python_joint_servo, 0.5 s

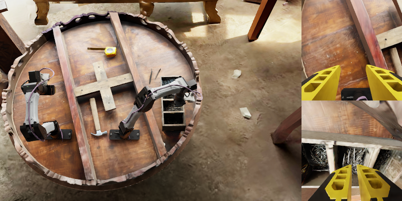R joints -62 119 105 -78 2 18, 178 -575 119, -4 1 -100, -98 -18 4, 10. L joints 9 58 63 -69 4 9, 224 249 221, 45 0 -89, -1 -100 0, 49. Camera -576 -398 1670, 45 0 -89, 0 -100 0
right.servo_j([-1.088, 2.080, 1.833, -1.353, 0.034, 0.307])
right.gripper.move(0.010)
left.servo_j([0.160, 1.014, 1.105, -1.201, 0.073, 0.154])
left.gripper.move(0.049)

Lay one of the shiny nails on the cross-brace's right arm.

right.servo_j([-1.095, 2.067, 1.783, -1.318, 0.042, 0.318])
left.gripper.move(0.050)
